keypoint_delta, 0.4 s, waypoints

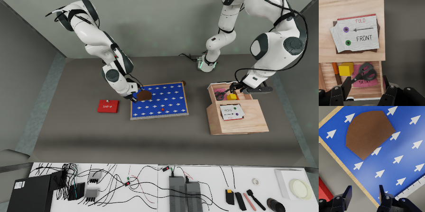R -253 800 335, 1 100 2, 83 0 -56, 51. L 483 658 330, 4 100 -1, -100 4 0, 59. Camera 1054, -4 94 33, 100 4 0

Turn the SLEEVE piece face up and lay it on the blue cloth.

R567552526479501453513501537 L491498497496497502487503501
